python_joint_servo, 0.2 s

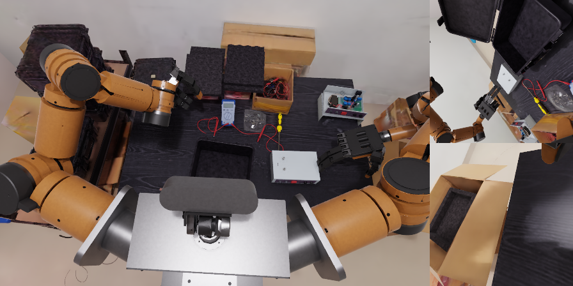R joints -25 23 110 48 -142 -97 30, 272 -598 115, -42 -34 -84, -48 -71 52, 150, tips -94 -46 167, -184 -206 115, -158 -228 112, -37 -90 44, -18 -109 36. L joints -46 88 61 -97 -109 46 -154, 505 113 241, -16 -88 -45, -5 46 -89, 105, tips -97 62 159, -143 172 147, -119 193 144, -37 91 42, -18 109 35. Camera -141 -19 1194, 42 3 -91, 5 -100 -1
right.servo_j([-0.438, 0.410, 1.922, 0.835, -2.483, -1.692, 0.529])
right.gripper.move(0.150)
right.move_thumb(-0.094, -0.046, 0.167)
right.move_index(-0.184, -0.206, 0.115)
right.move_middle(-0.158, -0.228, 0.112)
right.move_ring(-0.037, -0.090, 0.044)
right.move_little(-0.018, -0.109, 0.036)
left.servo_j([-0.797, 1.541, 1.065, -1.696, -1.901, 0.811, -2.687])
left.gripper.move(0.105)
left.move_thumb(-0.097, 0.062, 0.159)
left.move_index(-0.143, 0.172, 0.147)
left.move_middle(-0.119, 0.193, 0.144)
left.move_ring(-0.037, 0.091, 0.042)
left.move_little(-0.018, 0.109, 0.035)

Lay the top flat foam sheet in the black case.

right.move_thumb(-0.094, -0.047, 0.167)
right.move_index(-0.184, -0.207, 0.115)
right.move_middle(-0.158, -0.227, 0.112)
right.move_ring(-0.037, -0.090, 0.043)
left.servo_j([-0.754, 1.585, 1.138, -1.653, -2.070, 0.725, -2.683])
left.move_thumb(-0.097, 0.061, 0.159)
left.move_index(-0.144, 0.172, 0.146)
left.move_little(-0.018, 0.109, 0.036)
